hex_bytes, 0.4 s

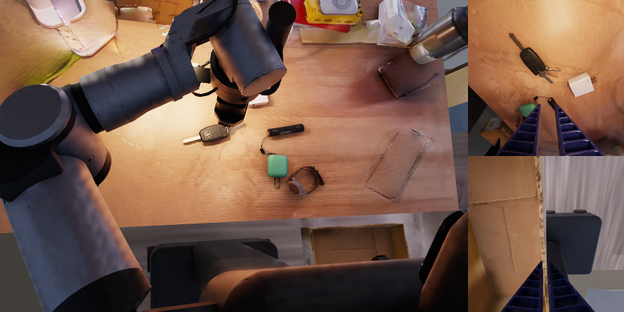R 520 889 -186, 0 100 3, 4 3 -100, 10. L 160 721 193, 13 99 -4, 27 0 96, 22. Camera 862, 21 97 13, 98 -22 0

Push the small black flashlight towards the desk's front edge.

6576E6A018028037FEFFF50B809B446026A635CF02
